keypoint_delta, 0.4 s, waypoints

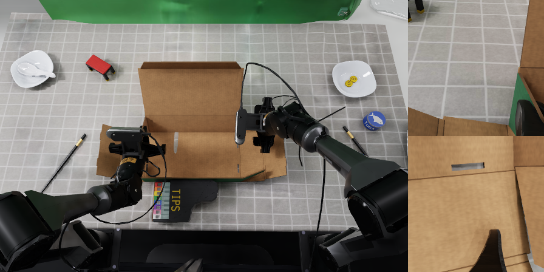R 138 807 315, -14 95 29, 6 -29 96, 57. L -181 785 298, 4 50 87, 100 -1 -4, 2. Camera 856, -2 94 34, 100 2 0

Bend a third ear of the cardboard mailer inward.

R491496485472494483518511487 L500500500496500500505500500
